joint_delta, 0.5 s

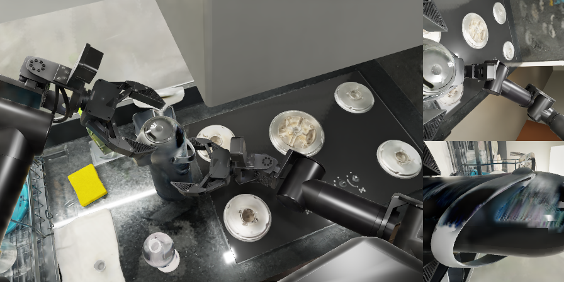R joints -20 -28 46 -79 -28 -13 28, 485 39 134, 46 88 -11, 89 -47 0, 103. L joints -69 31 -58 -69 29 7 -92, 480 29 313, -38 -75 -55, -89 46 -1, 103. Camera 143 56 861, 44 -17 -88, -37 -93 0

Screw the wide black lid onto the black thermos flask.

R513480495480493500497501 L492501504501502504496501
